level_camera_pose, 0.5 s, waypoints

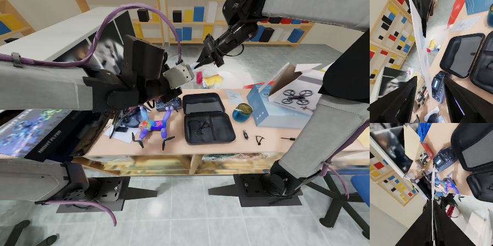R 49 207 416, -75 65 6, 52 65 -55, 2. L -34 239 353, 38 42 82, 49 66 -57, 49. Camera 458, 1 82 57, 100 -1 0
R512552354425565506552565445002 L491560338538542582549566443049

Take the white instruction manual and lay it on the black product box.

R512552354425565506552565445000 L494559344539540583550567445050
